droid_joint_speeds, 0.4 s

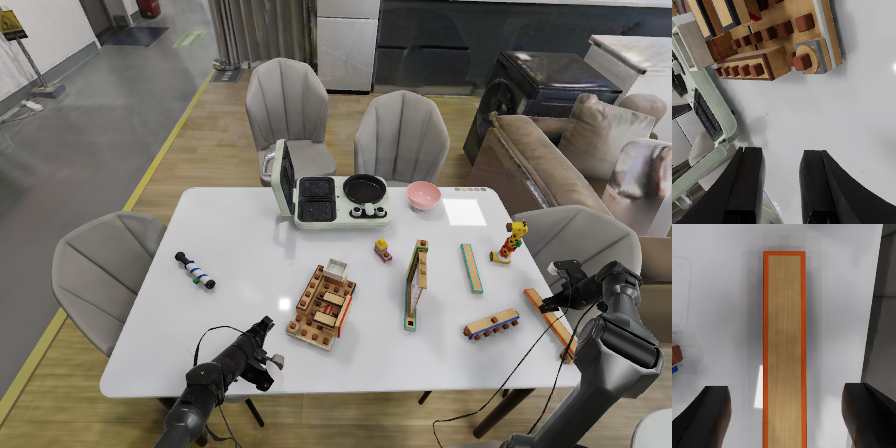R joints -44 120 -95 13 61 -53, 367 -563 76, 23 1 -97, 10 -99 1, 58. L joints -5 63 -20 86 -17 37, 281 220 132, 75 -30 -59, -38 54 -75, 17. Camera -74 79 875, 69 -4 -73, -3 -100 2

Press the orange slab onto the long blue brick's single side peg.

[0.01, 0.07, 0.04, 0.01, -0.12, -0.02, 0.31, 0.00, 0.00, 0.00, 0.00, 0.00, 0.00, 0.80]
